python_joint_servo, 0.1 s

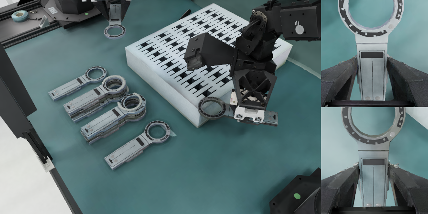R joints -6 -12 43 -1 60 -44, 32 -219 90, 0 -3 -100, 79 61 -1, 32. L joints 3 -14 45 0 60 37, 13 226 91, 0 3 -100, -83 56 1, 32. Camera -301 -386 510, 39 51 -77, 79 -62 -1
right.servo_j([-0.105, -0.213, 0.753, -0.025, 1.055, -0.761])
right.gripper.move(0.032)
left.servo_j([0.058, -0.251, 0.789, 0.003, 1.046, 0.640])
left.gripper.move(0.032)

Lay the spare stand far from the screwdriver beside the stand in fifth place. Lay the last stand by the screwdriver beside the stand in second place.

right.servo_j([0.059, -0.206, 0.711, -0.025, 1.068, -0.149])
right.gripper.move(0.000)
left.servo_j([-0.115, -0.253, 0.761, 0.004, 1.059, 0.030])
left.gripper.move(0.000)
